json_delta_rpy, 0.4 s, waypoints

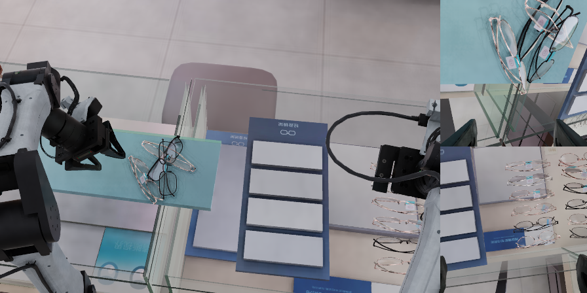R 270 -279 308, 47 -2 -88, -3 -100 1, 98. L 290 264 137, 14 -48 -87, 33 -81 49, 58. Camera -155 -65 976, 52 12 -84, 22 -98 0

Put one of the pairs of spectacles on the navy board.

{"left": {"position": {"x": 8.3, "y": -15.0, "z": -42.4}, "rotation": {"roll": -12.1, "pitch": 5.2, "yaw": 3.3}, "grip": 0.45}}
